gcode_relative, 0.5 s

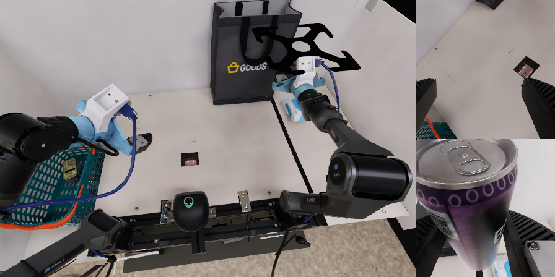R 432 -367 240, 95 -15 -26, -12 -99 12, 55. L 213 167 294, 62 -34 -71, -69 -66 -29, 93. Camera -122 2 703, 54 -6 -84, -12 -99 0

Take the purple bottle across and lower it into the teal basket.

T1 G91 G1 X-23.2 Y67.3 Z-5.4 A-3.8 B0.4 C10.7 S14.9
T2 G91 G1 X-8.6 Y-25.9 Z-3.8 A4.1 B-1.1 C-9.9 S93.4
